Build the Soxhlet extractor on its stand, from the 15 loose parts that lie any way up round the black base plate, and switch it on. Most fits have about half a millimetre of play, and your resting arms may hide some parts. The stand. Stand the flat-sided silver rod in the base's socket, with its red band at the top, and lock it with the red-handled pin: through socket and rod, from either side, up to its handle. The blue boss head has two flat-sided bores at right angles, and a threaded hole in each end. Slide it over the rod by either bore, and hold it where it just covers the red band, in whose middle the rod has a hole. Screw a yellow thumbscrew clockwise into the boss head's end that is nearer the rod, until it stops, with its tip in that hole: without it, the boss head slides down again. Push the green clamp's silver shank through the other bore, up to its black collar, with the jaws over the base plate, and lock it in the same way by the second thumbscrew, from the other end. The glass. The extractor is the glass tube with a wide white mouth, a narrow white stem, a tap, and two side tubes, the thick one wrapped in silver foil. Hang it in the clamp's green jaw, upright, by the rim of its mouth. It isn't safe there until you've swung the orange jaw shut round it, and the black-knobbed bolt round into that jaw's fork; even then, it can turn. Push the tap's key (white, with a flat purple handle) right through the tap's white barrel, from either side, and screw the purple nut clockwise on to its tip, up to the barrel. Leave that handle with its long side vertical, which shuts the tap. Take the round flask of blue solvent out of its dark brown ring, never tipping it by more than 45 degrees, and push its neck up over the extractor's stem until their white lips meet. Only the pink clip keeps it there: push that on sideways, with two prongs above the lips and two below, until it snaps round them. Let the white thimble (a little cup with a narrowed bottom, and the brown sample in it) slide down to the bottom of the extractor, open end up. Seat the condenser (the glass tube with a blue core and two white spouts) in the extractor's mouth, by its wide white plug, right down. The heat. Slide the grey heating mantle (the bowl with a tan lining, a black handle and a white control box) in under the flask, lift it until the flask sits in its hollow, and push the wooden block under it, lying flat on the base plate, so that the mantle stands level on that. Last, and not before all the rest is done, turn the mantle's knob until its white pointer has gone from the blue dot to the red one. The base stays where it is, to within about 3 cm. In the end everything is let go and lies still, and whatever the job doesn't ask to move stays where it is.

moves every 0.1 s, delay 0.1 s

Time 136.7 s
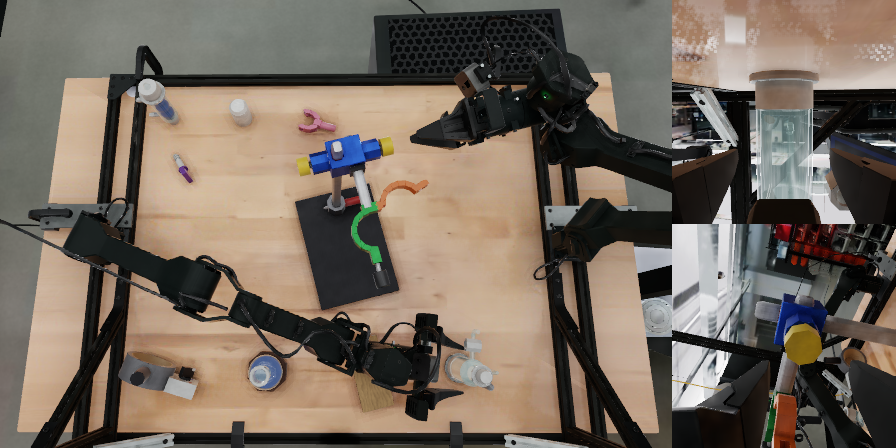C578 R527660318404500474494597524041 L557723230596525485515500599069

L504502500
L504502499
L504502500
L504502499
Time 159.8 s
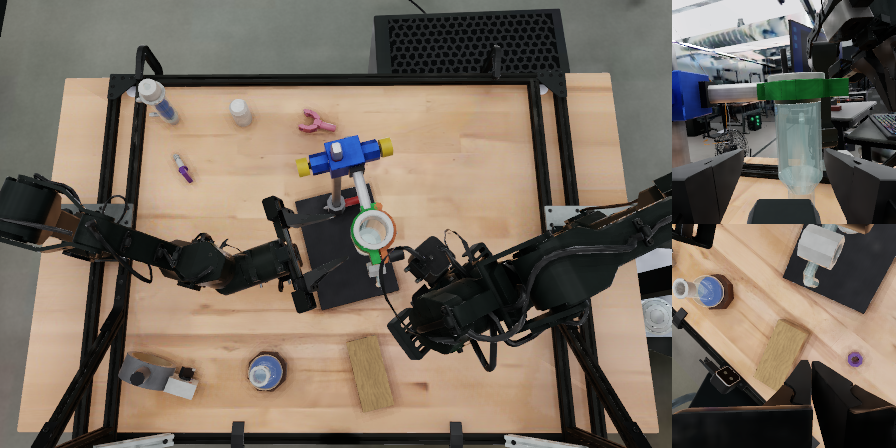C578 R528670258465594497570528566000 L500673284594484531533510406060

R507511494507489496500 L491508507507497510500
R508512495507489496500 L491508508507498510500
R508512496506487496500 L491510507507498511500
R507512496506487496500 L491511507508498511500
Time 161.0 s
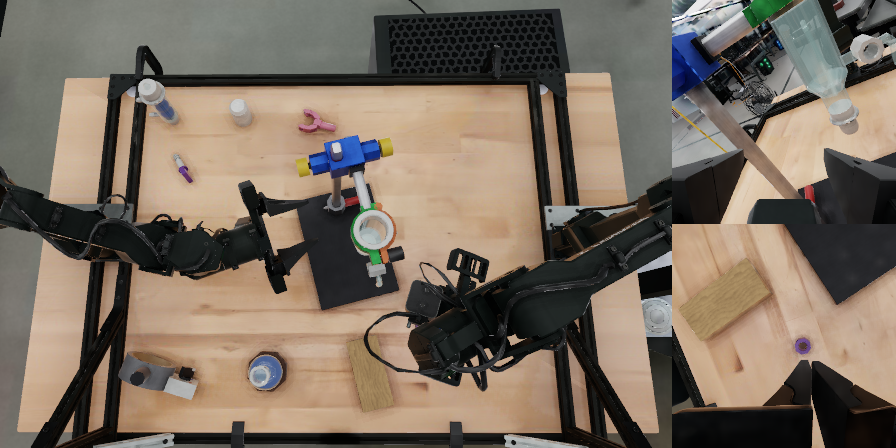C578 R536685255478598500527506596000 L489684292590520538521556420060

R504513498501487498500 L489507505510501515500
R504513499500487499500 L489507506510501515500
R504514499500487499500 L488507506509501514500
R504513498500487499500 L488506505509501513500
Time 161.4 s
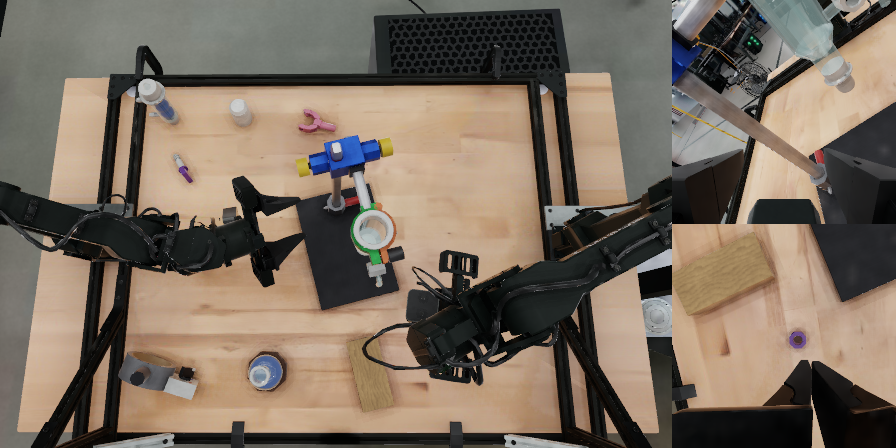C578 R537691255481598497510505599000 L484687294585533540507569428060

R503513499500488499500 L488506505508502513500
R503513499500488499500 L488505506508502513500
R503514498500488499500 L488505506507502512500
R503514498500488499500 L488506506507501512500
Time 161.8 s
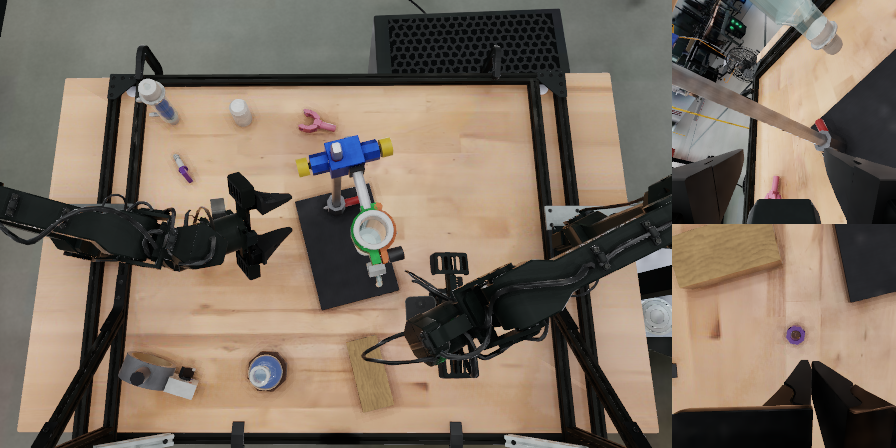C578 R539695255483598494495505600000 L480689296580542542494576435060

R503513498500489499500 L488506506506501511500
R503514498501490498500 L488505506506501511500
R502514499501489499500 L488505506506501511500
R502514499501489499500 L488505506505501510500
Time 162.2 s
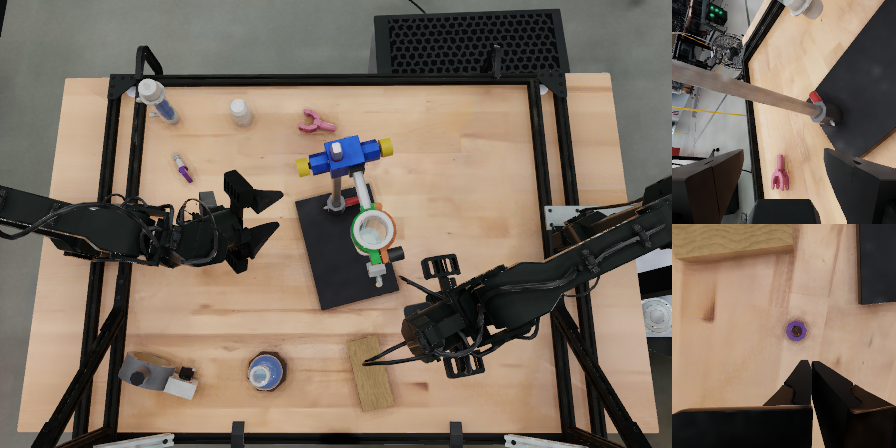C578 R540701254486599492480505598000 L475692299574551545481579442060

R502514498501490498500 L488505507505501510500
R501514497502490498500 L488506508505501510500
R502514498502490498500 L489506507504501510500
R501515498502490499500 L489506506504501510500
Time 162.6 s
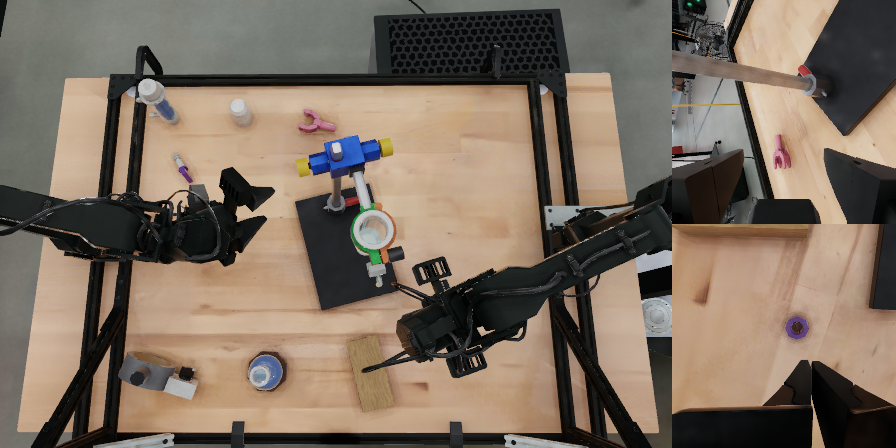C578 R541707253490599492467504594000 L470694301567558547468579448060

R501515498502491498500 L488506506504501510500
R501514498503491498500 L488506506504501510500
R500514497503491498500 L489506507503501509500
R500515497503491498500 L489506507503501509500
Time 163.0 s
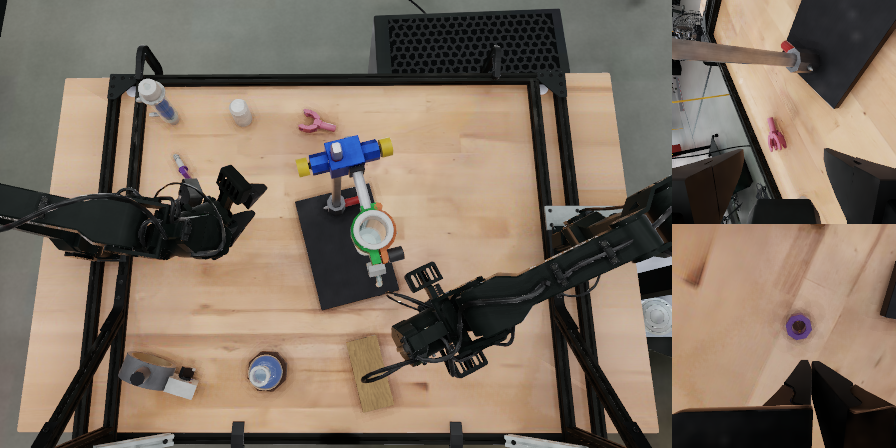C578 R541713252494600495453502588000 L465697304558564550456576453060

R499514498503492498500 L489507507503500509500
R499514498503493498500 L489507506503500509500
R499514497503493499500 L489507507502500509500
R499514497503493498500 L489507507502500509500
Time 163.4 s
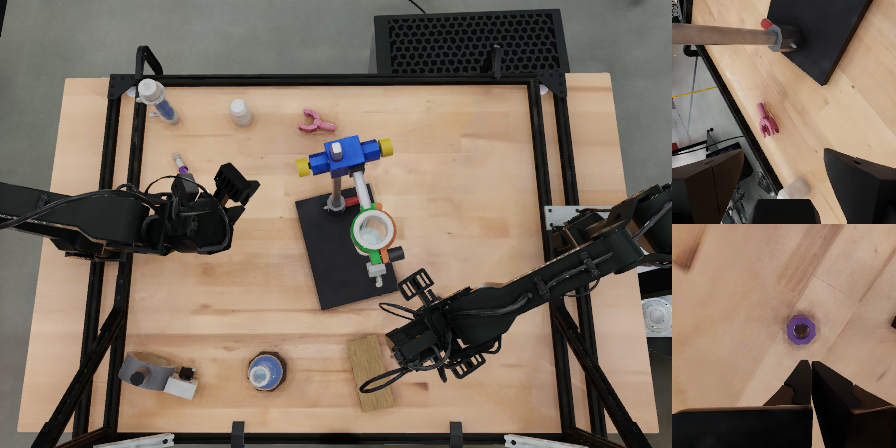C578 R541719252497600498445500583000 L460700307550569552447572455060

R499514498502494498500 L488507506502500509500
R498514498502496499500 L489507506502501509500
R498513498502497499500 L489507507502500509500
R499508499 L489507506502500509500
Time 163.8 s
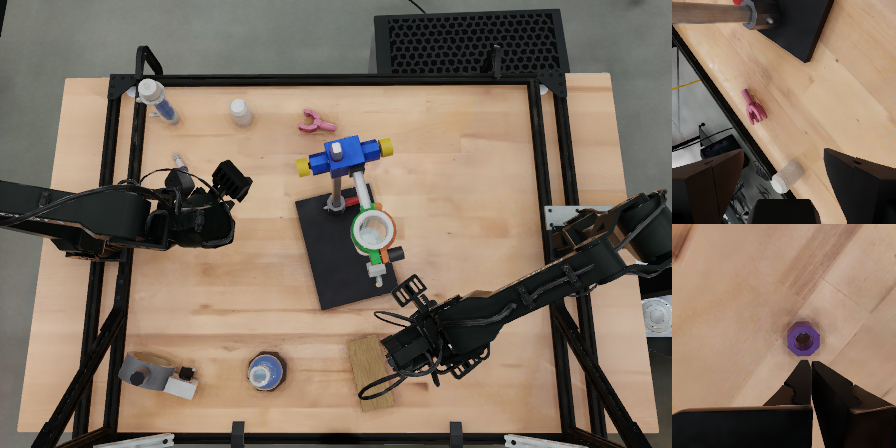C578 R540724251499600502439498579000 L456702310541573554438566457060

R500502499 L489507506501500509500
L489508506501500509500
L488508506501499509500
L488508506501499509500
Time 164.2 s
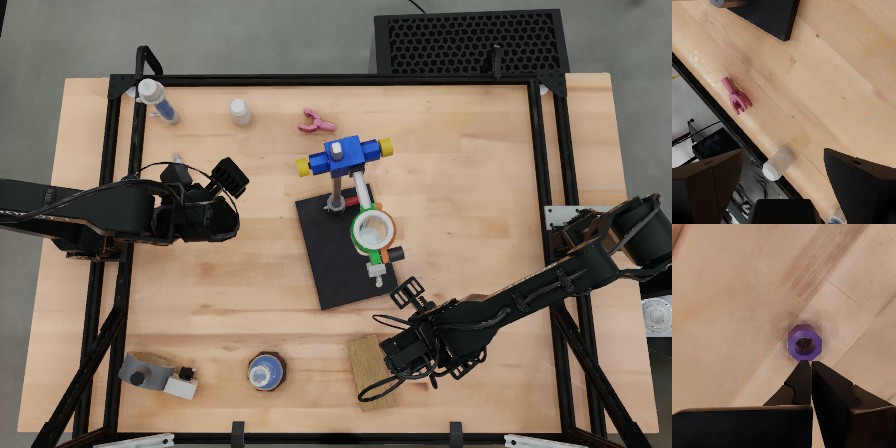C578 R540725251500600502438498579000 L451705312532577555431559458060

L489507506501499509500
L489507507501499509500
L488507506500499509500
L488507506500499509500
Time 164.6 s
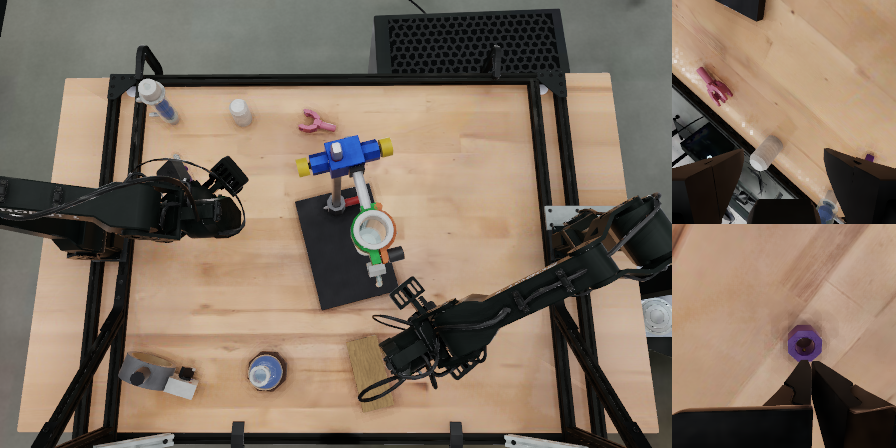C578 R540725251500600502438498579000 L447708314522579557426551457060

L489507505500499509500
L488507506500499509500
L489507506500499508500
L488508505500499508500
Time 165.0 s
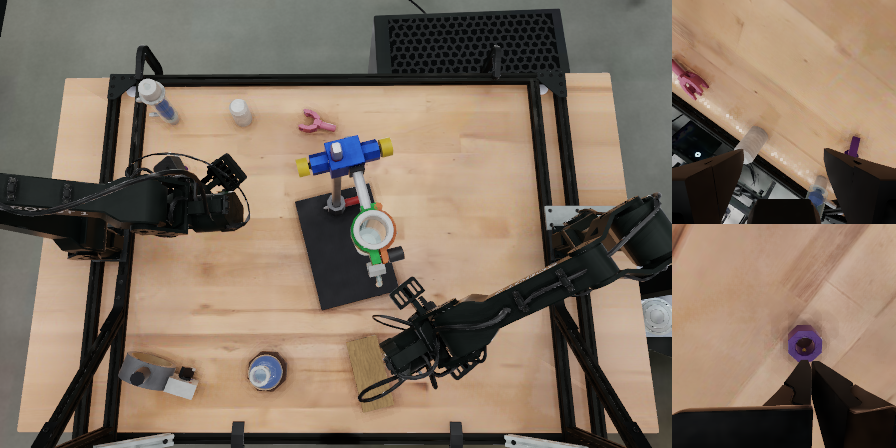C578 R540725251499600502438498579000 L442711317510582557420541456060

L488508505499499509500
L488508505499499509500
L488507505499499508500
L488507504499499508500
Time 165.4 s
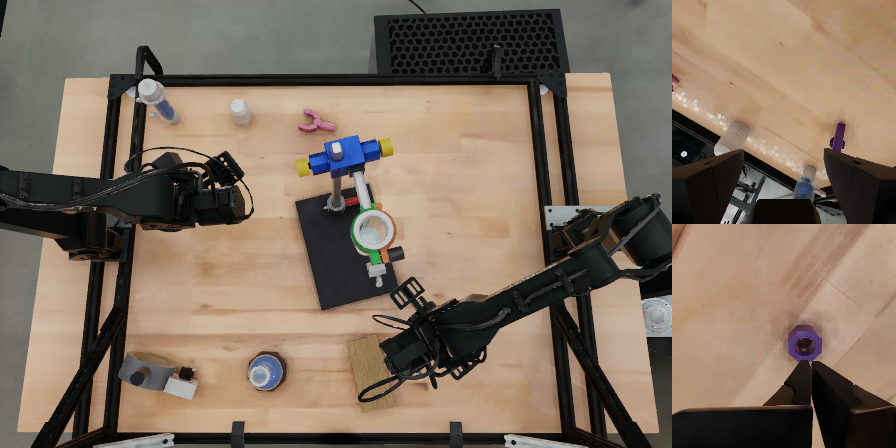C578 R540725251499600502438498579000 L438714319501583556417532454060

L487508505499498509500
L488508504499498509500
L489507504499498508500
L489506504499499507500
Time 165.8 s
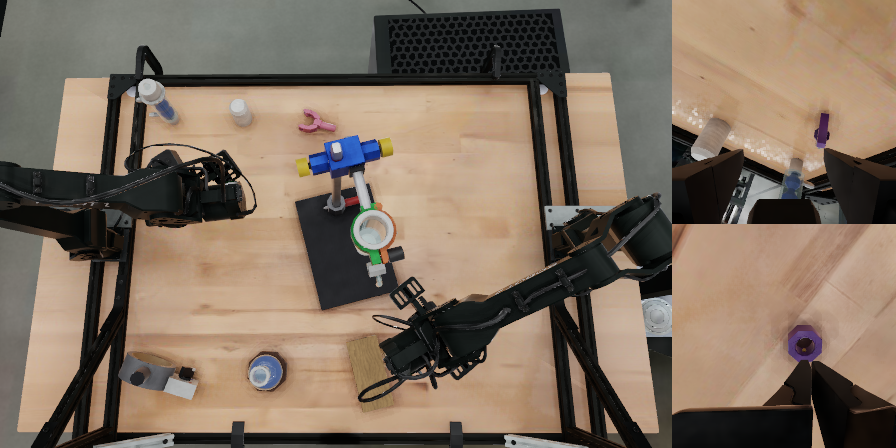C578 R540725251499600502438498579000 L433717320490583555415522452060

L492504503499499505500
L493504502499499504500
L493505502499499504500
L493505502499499505500
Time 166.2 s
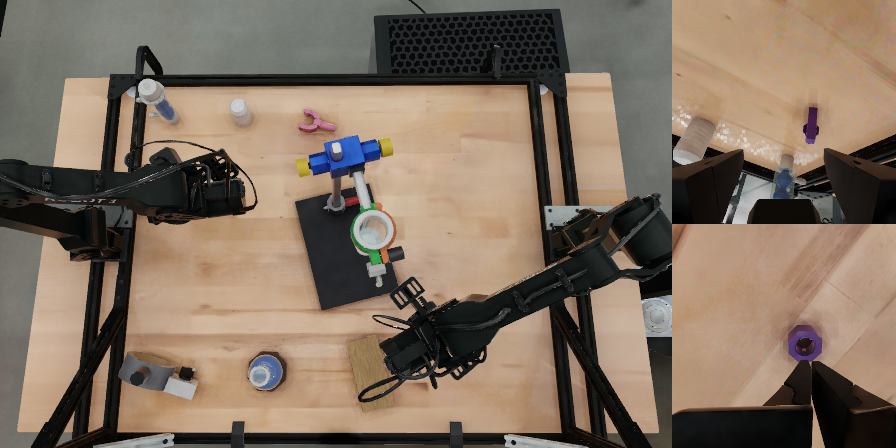C578 R540725251499600502438498579000 L430718322484583554415516450060

L492505501499499505500
L493504502499499504500
L495503501499499503500
L496503501499499503500
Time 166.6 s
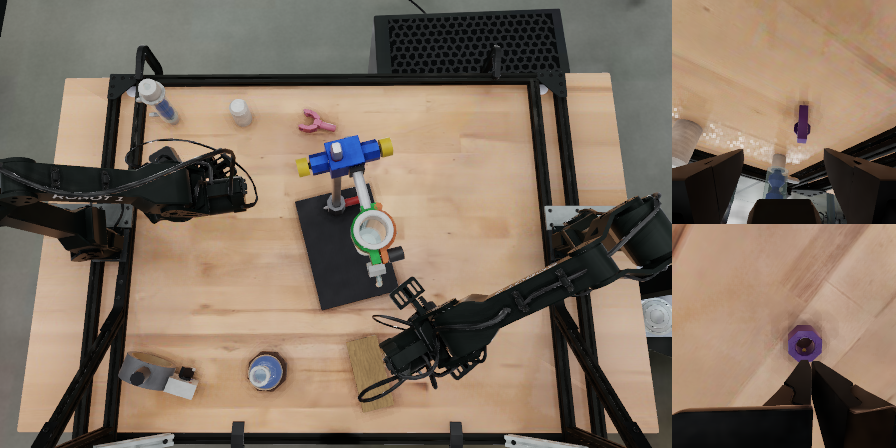C578 R540725251499600502438498579000 L427720323478582552415510449060

L496503501499499503500
L496503501
L496503501499500502500
L496504501499500503500
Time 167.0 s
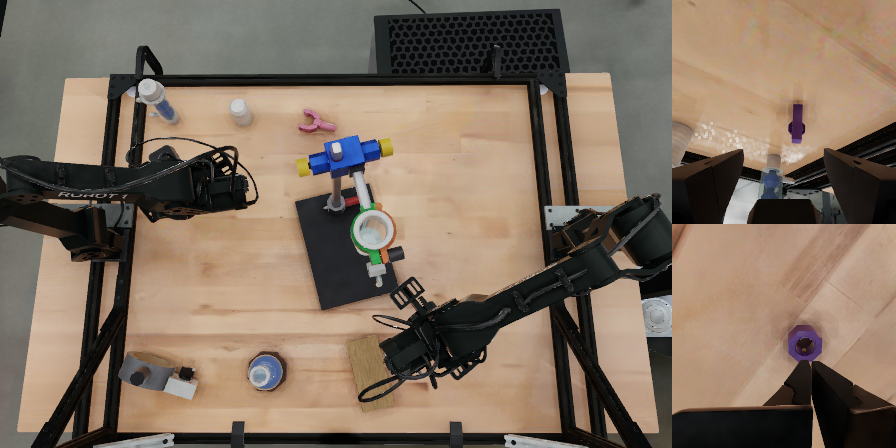C578 R540725251499600502438498579000 L425721323475582551415507448060

L496504501499499503500
L496503501
L496503501499499502500
L496503501499499503500
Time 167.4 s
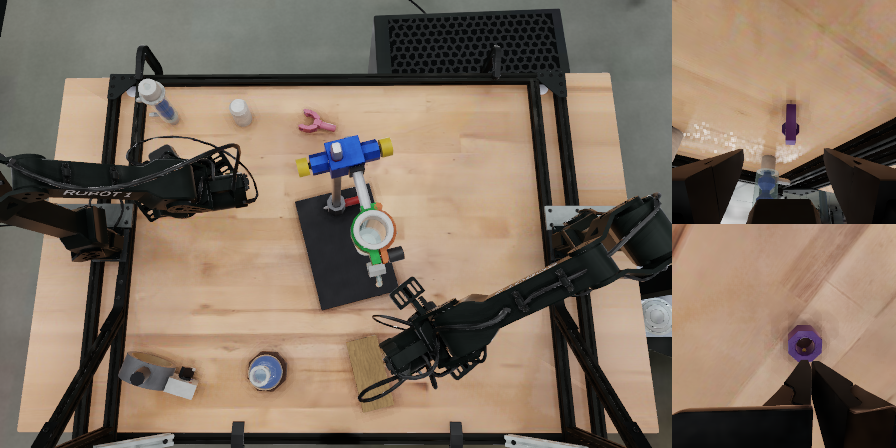C578 R540725251499600502438498579000 L424722323472582550415504447060

L497503501
L498503501
L497504501500500501500
L498503500
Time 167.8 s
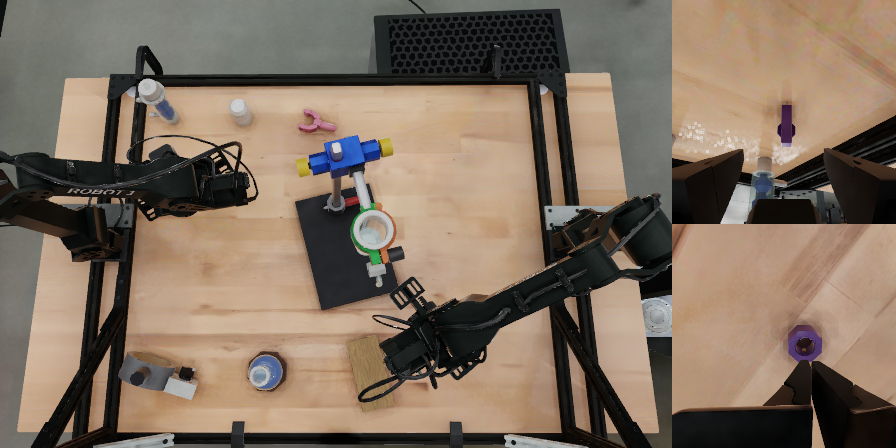C578 R540725251499600502438498579000 L423724324470582550416502446060

hold
hold
hold
R500500500500500500540 L499505502500500501474
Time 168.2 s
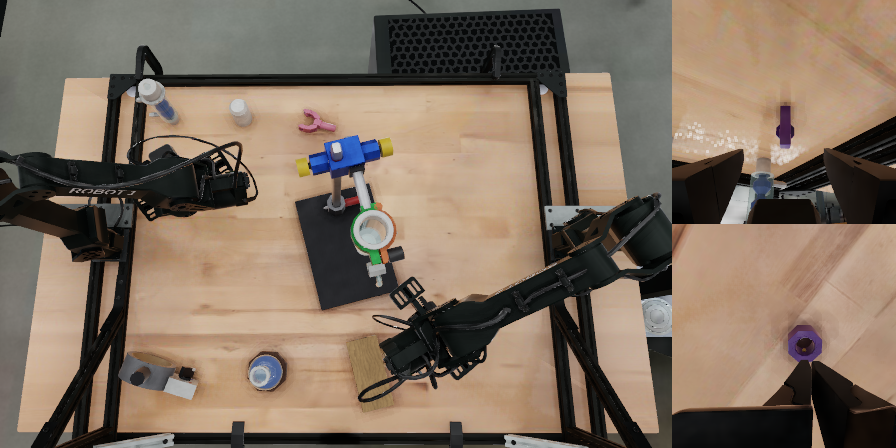C578 R540725251499600502438498579000 L422724324470581550416502446060

R499500500500500500540 L496511504500500501474
R500500500500500500539 L496513505500500500483
R500500500500500500519 L496513505
R500501500500500500506 L496512505
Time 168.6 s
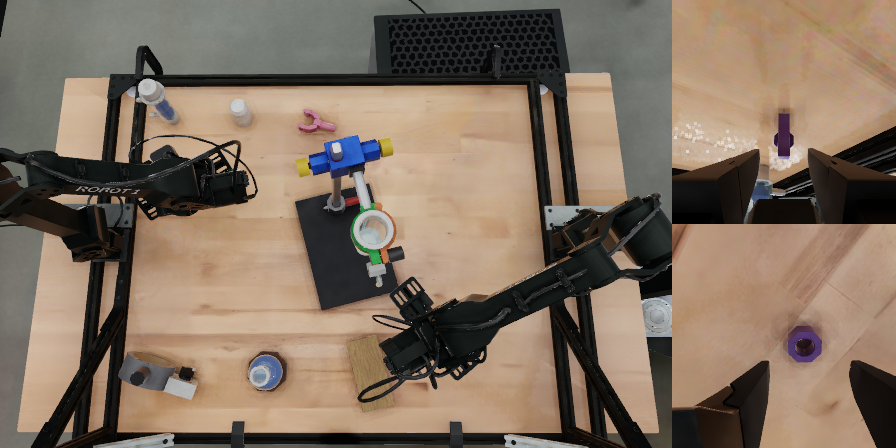C578 R540725251499600502438498579047 L421729325470581550416501446034

L496512505
L498507503
R500504500 L498505502
R500508500 L499505502
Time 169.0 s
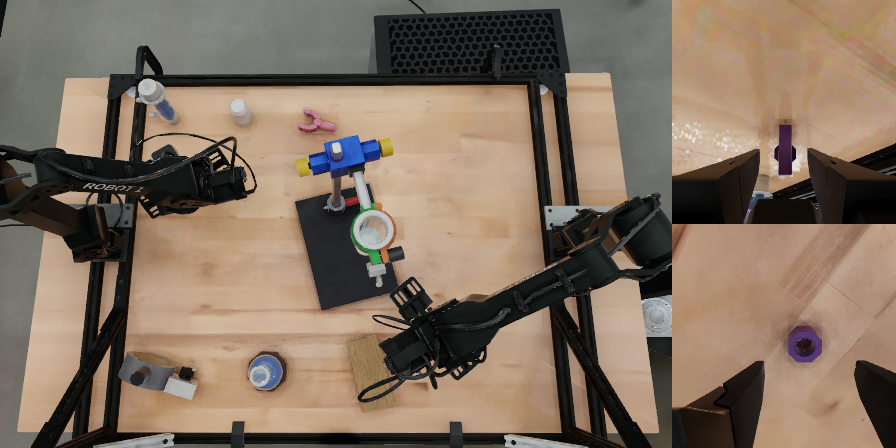C578 R540725251499600502438498579047 L420732327470581550416501446034

R501510500 L498506502
R500509501 L499506502
R500507500 L498504501
R500506500
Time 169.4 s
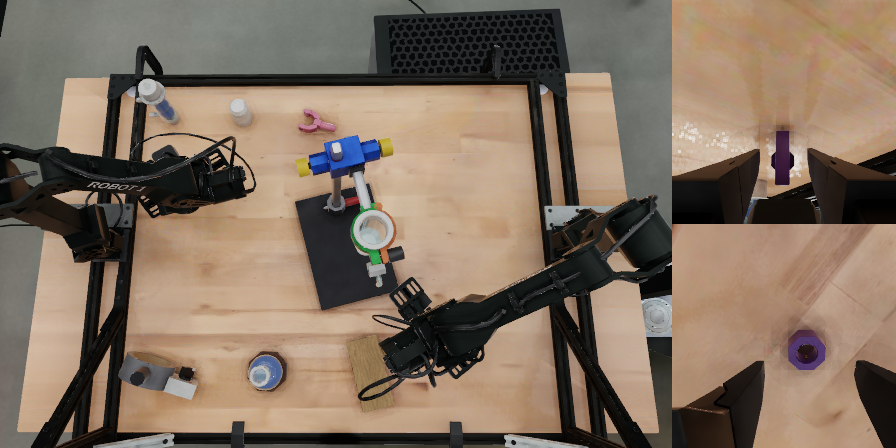C578 R540729251499600502438498579047 L420734328470581550416501446034

R500507501
R500506500
R500506500
R500506500
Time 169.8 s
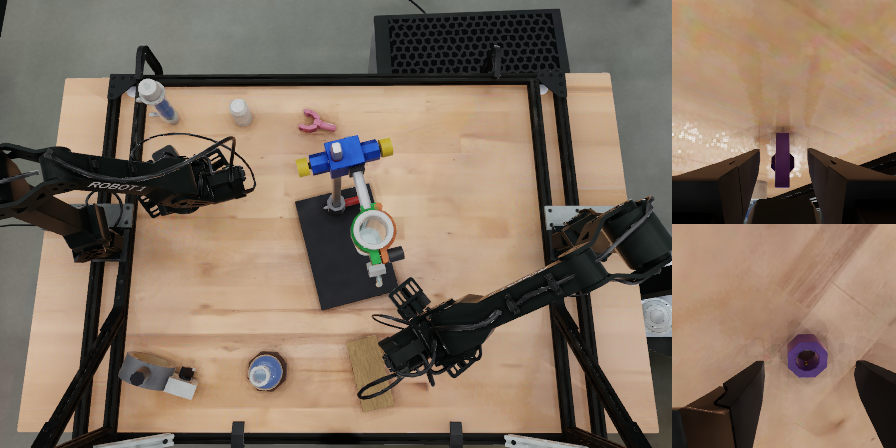C578 R540731251499600502439498579047 L419734328470581550416501446034

R500506500
R501505500
R501504500
R500505500
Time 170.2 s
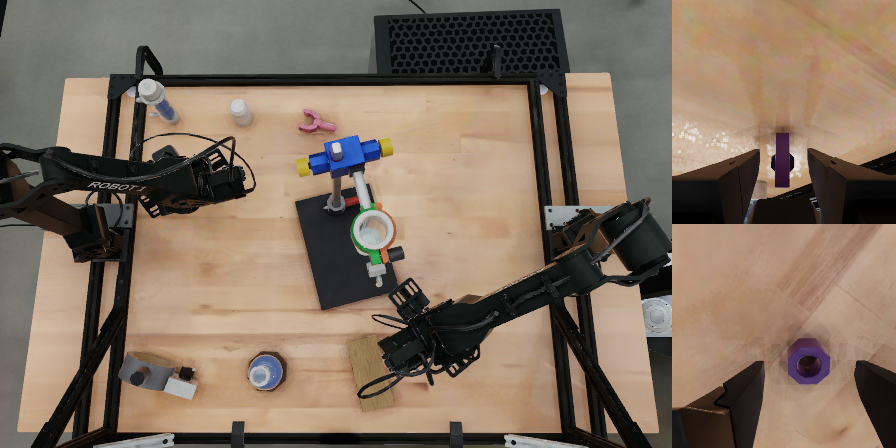C578 R540733251499600502438498579047 L419734328470581550416501446034

R500505500
R500505500
R500505500
R499506500
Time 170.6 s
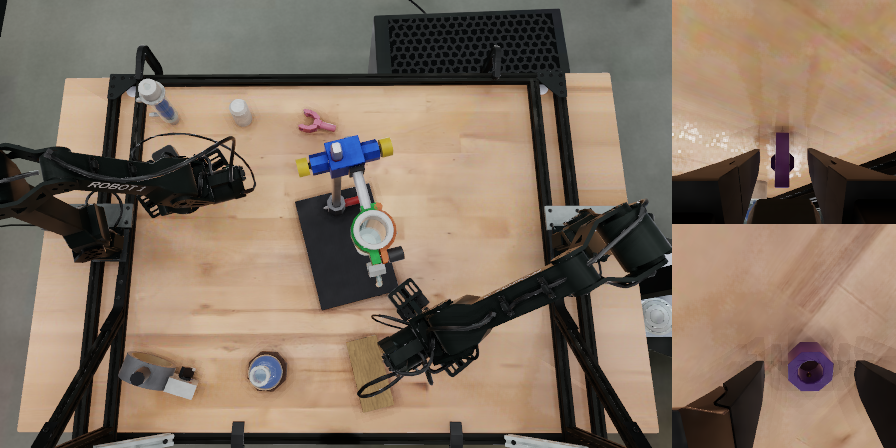C578 R540735251499600502438498579047 L419734328470581550416501446034

R500505500
R500502500
hold
hold
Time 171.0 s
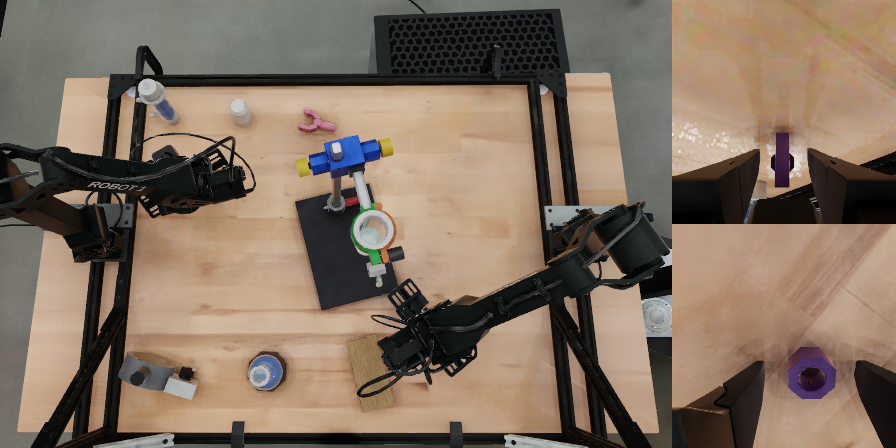C578 R540736251499600502438498579047 L419734328470581550416501446034

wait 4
R500500500500499500460 L500501500500500500466
R500501500500499500460 L500500500500500501466
R500500500500500500466 L500500500500500501478
R500500500500500500478 L500500500500500500491
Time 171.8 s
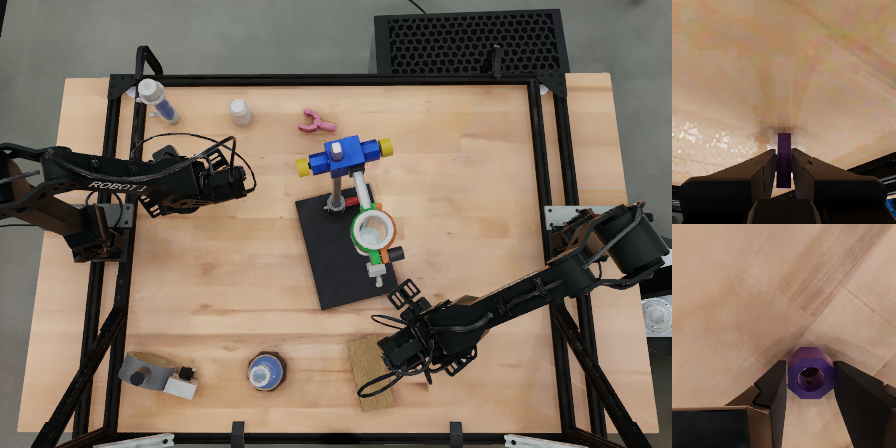C578 R540736251499600502438498578023 L420734328470581550416501446009

R499500500500500500478 L500501500500500500491
R500500500500500500478 L500500500500500500491
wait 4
R500494500 L501494499
R501489501 L502489499
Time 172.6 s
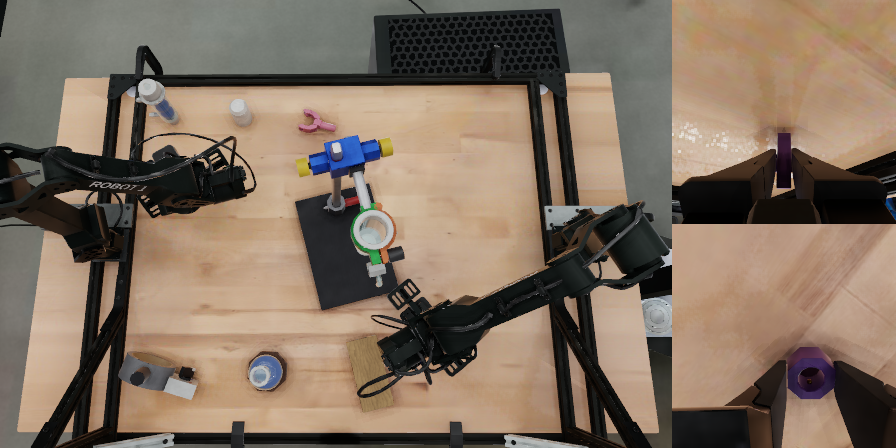C578 R540735251499600502438498578023 L420734328470581550415501447009

R500486500 L502486499500501500491
R499487501496497506490 L505489497499503499491
R498489503493493512490 L508490495498505498491
R496490505493489514490 L510492494498507498491
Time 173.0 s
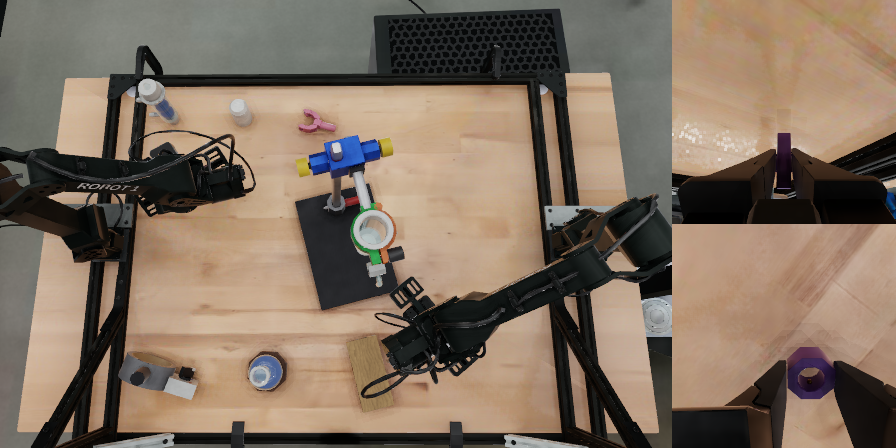C578 R540730252492600497435497576023 L421729326472582550414502449009

R494490505493487514490 L511493493498507499491
R494489505494486514490 L512494492498507499491
R493488505495485514490 L511494492498507499491
R494488505497486513490 L511494493499507499491
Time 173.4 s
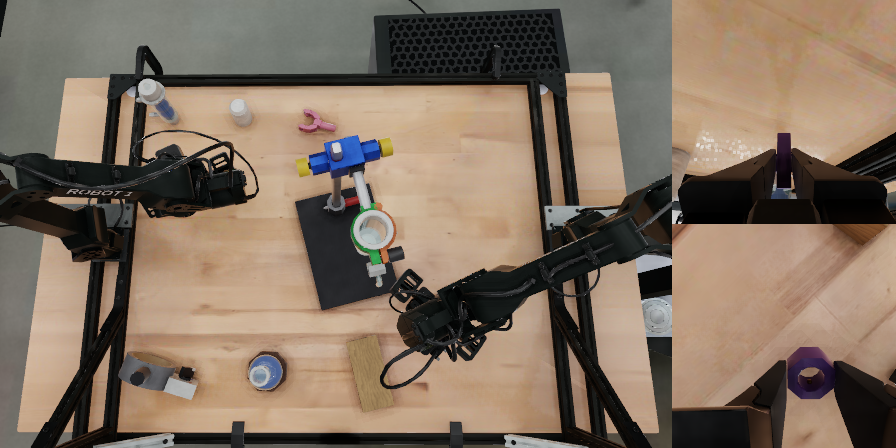C578 R538726254475596485423490563023 L426726323478584550409502458009

R494488505498487513490 L511494493499508499491
R494487506499487514490 L511494492498508498491
R494486506499487514490 L511495492498508499491
R495486506500487513490 L511495492498508499491
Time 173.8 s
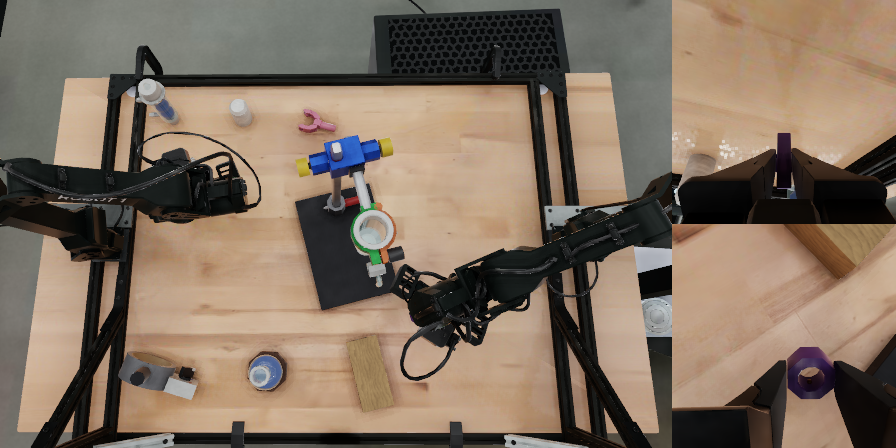C578 R535721256462589476415477548023 L430724320485585550405502468009

R496487505501488513490 L511494492499508499491
R496487505502488514490 L511494491499508499491
R496486506502489514490 L511495491499508499491
R496486507503489514490 L511494492498509499491
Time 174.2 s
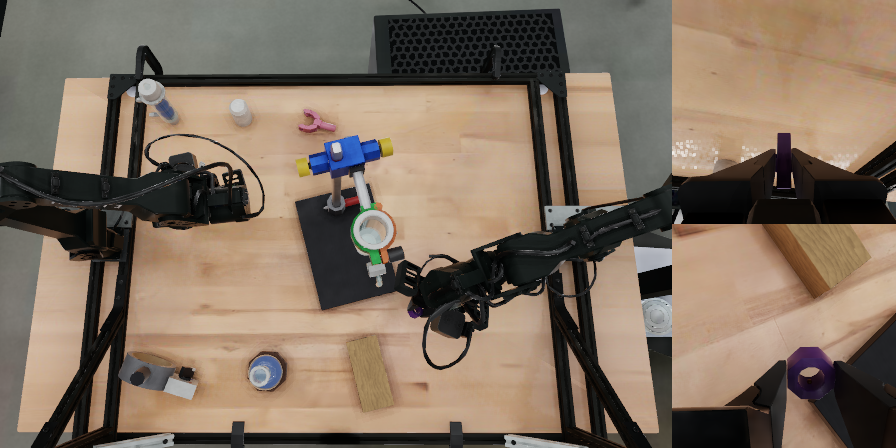C578 R534716258452583471414463535023 L434722317491586550403503478009

R496487507504489514490 L511494492498509499491
R497487507504490514490 L511494492499509499491
R497486506505490514490 L511495492500509500491
R497486506506490515490 L511494492499509500491
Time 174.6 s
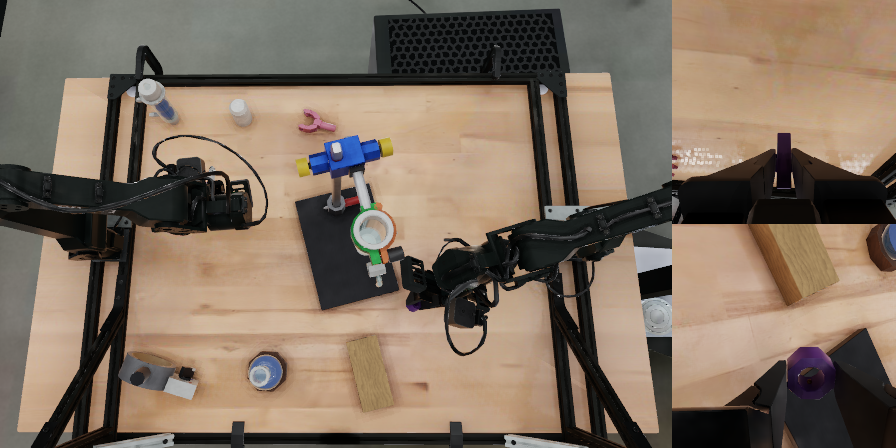C578 R532711261441573466419444519023 L439720314499587549400504492009

R497487507506491515490 L511493492499509499491
R498487507507491515490 L510494491500510499491
R497486507507491515490 L510494491500510500491
R497486506508491516490 L511494492500510500491
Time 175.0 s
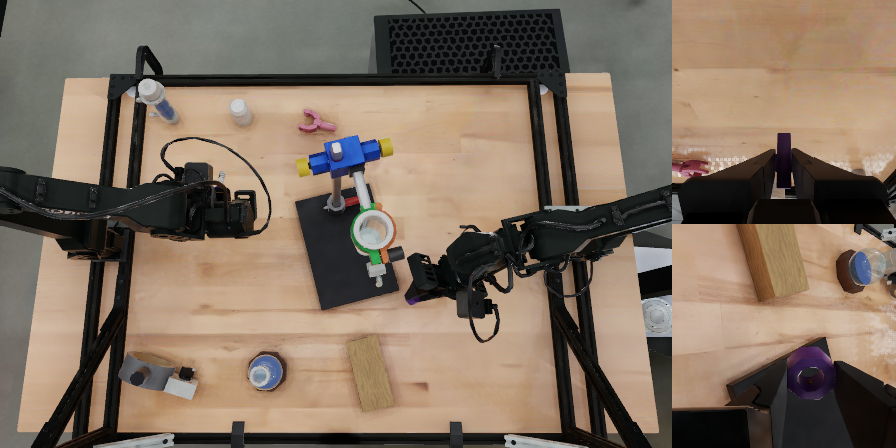C578 R531706263433564463429429505023 L442718311506587548400504504009

R498486506509492517490 L511494492500509499491
R498486507510493517490 L511494492500510499491
R498486508510494516490 L511493492500510500491
R498486507511494516490 L511493492501510500491
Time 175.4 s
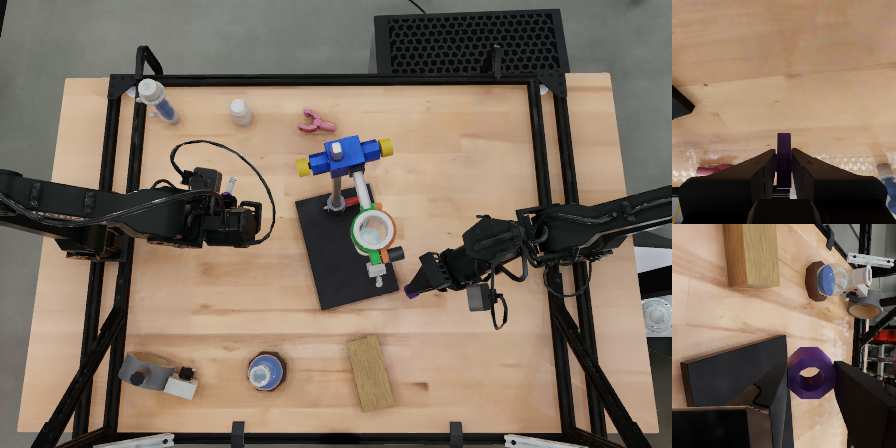C578 R530701265424553462448416488023 L447715307513587547402505517009

R498487507511494517490 L511493492501510500491
R497487507512496517490 L510493492501510500491
R497486507512496517490 L511492493501510500491
R497486506512497516490 L510493492501510500491
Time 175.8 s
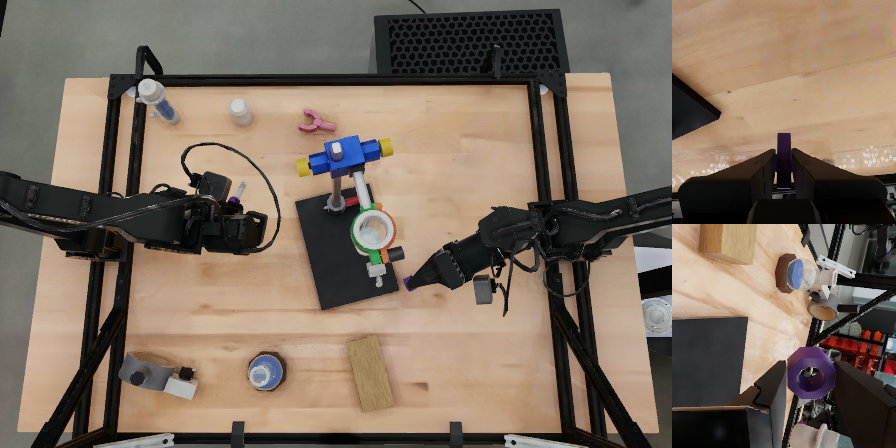C578 R529695268415538463473409469023 L451712304520587546405504532009

R497487508513498516490 L510493492502510499491
R497486506513499516490 L510493492502510499491
R497486507513500516490 L511493493502510500491
R496487506513501516490 L512492493502510500491
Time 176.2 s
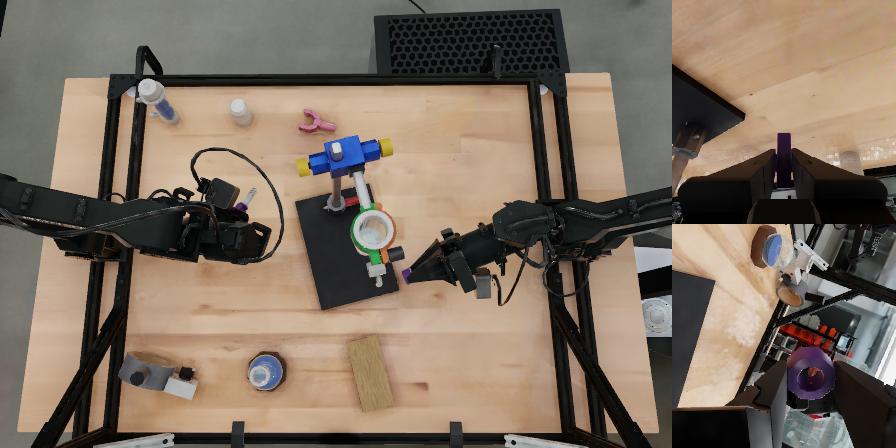C578 R528689271409525466494412453023 L455709301527586544411504546009

R495486506513501516490 L511493492502509500491
R495486504512502515490 L510493492502509500491
R494486504511503514490 L510493492502509499491
R493487504509504513490 L511493492502509499491
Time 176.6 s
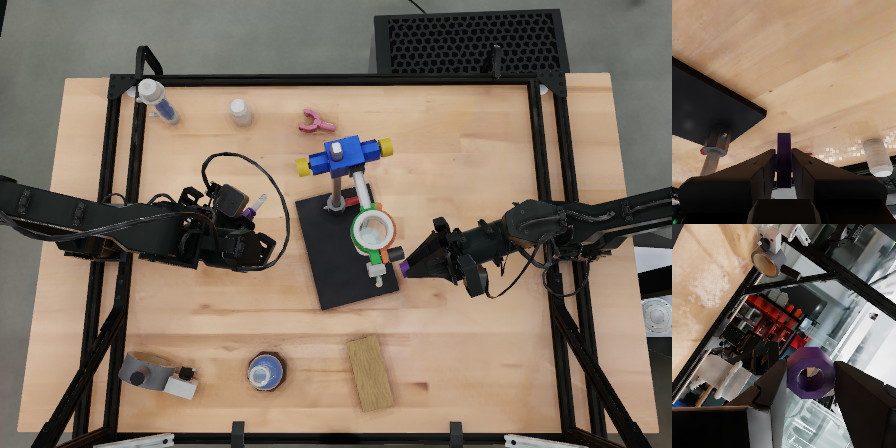C578 R525684272405510470511422439023 L459707298532584543418503557009

R491489504508505512490 L511492492502509499491
R490489502507505511490 L510492492502509499491
R492493501505503507490 L510493492502509499491
R494496500502501503490 L511493492503508499491
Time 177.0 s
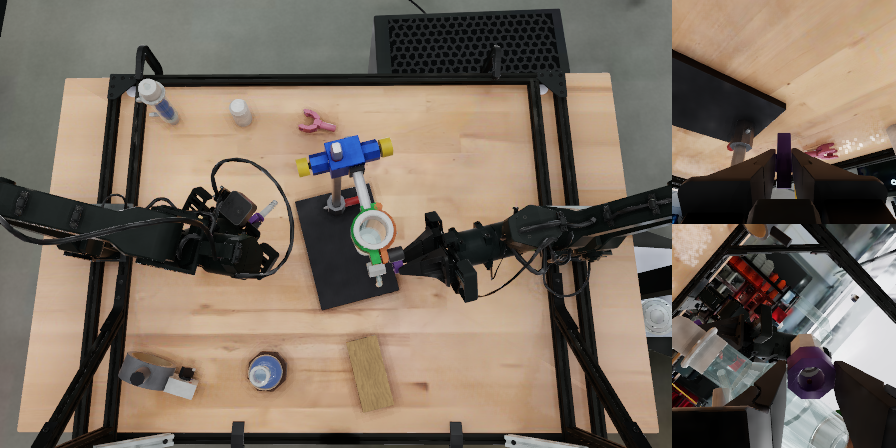C578 R522680273403499476518430430023 L463704295539583540426502567009

R495499500 L511493492503508499491
R497499499 L510493492502508499491
L510493492502508499491
L510493492502507499491
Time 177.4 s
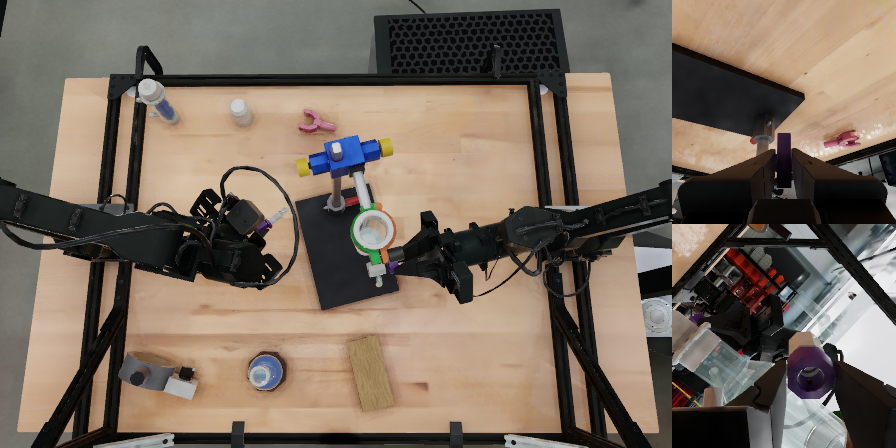C578 R520680273403499476518431430023 L467701291544581538434501575009

L510493491502507499491
L510493491502507498491
L510493491502507498491
L510493492501506499491
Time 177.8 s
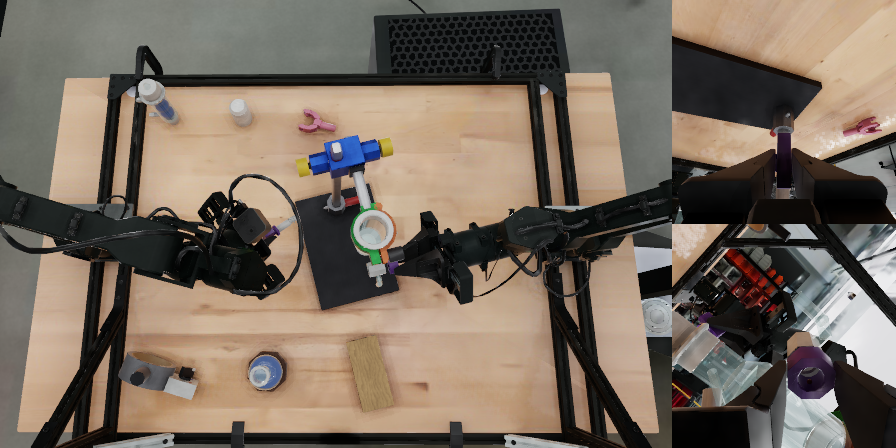C578 R520680273403499476518431430023 L471699288550579536441500581009

L510493491501506499491
L510494491502506498491
L510494491502506498491
L510493491502506498491
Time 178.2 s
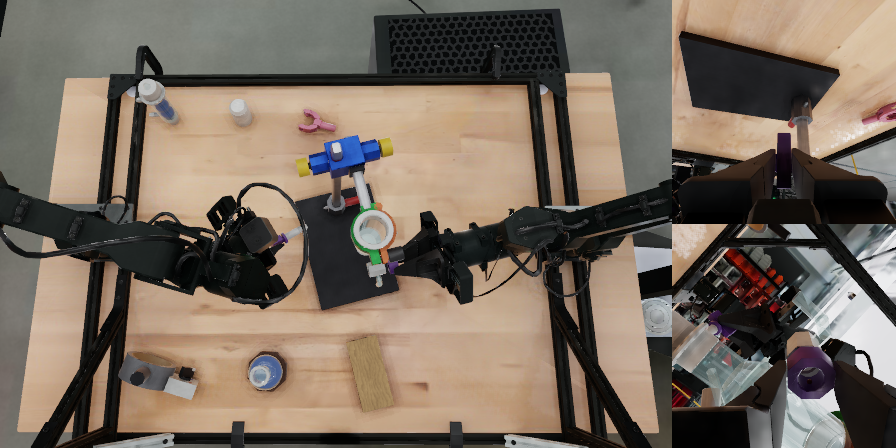C578 R520680273403499476518431430023 L475696285554578533448500585009

L510492492501506498491
L509493492501506498491
L509494491501505498491
L509493491501505498491
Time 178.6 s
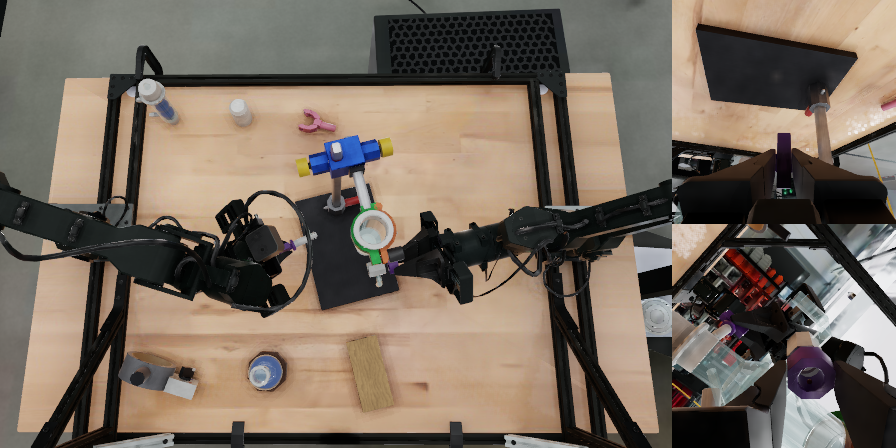C578 R520680273403499476518431430023 L478693281559575530455500589009

L509493490501505498491
L510493491501505498491
L510493491501505498491
L509493491501505497491
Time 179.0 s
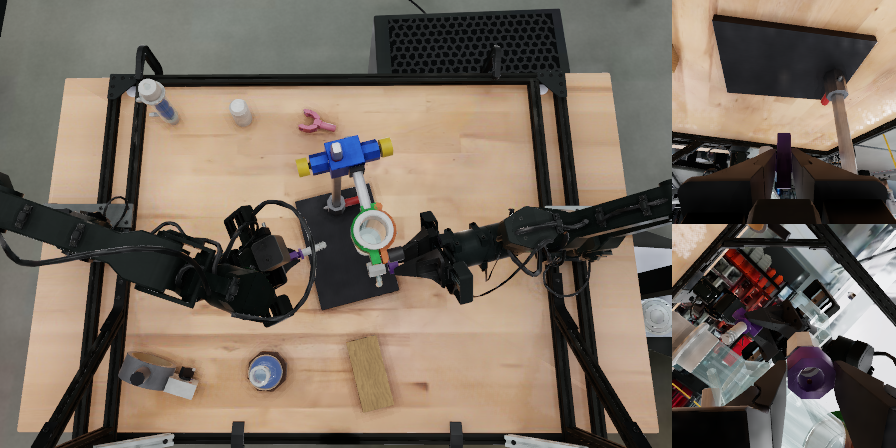C578 R520680273403499476518431430023 L482691277563573527461500592009

L509493491501504497491
L509493491501504498491
L509493492501504498491
L509494492501504498491
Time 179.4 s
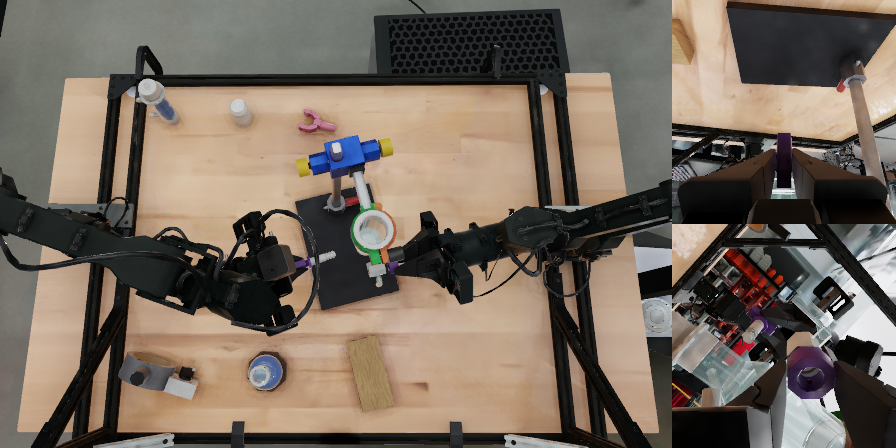C578 R520680273403499476518431430023 L486688274567571524467500594009

L508494493500503498491
L507496495500502498491
L506495495500502498491
L506497495501502499491
